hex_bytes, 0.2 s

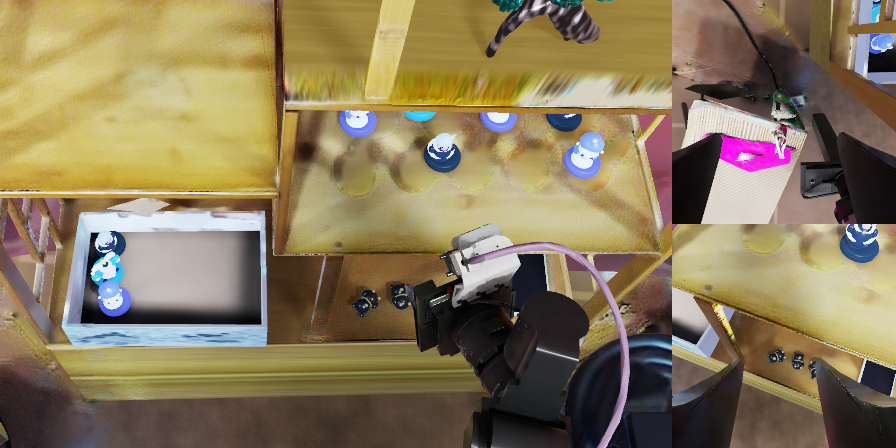R 185 826 340, -36 33 87, 91 -7 40, 55. L -410 858 376, 2 89 45, 100 -3 1, 87. Camera 1166, 8 90 44, 100 -9 0

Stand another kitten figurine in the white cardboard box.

91787086674F7928775E4800800800800800800000
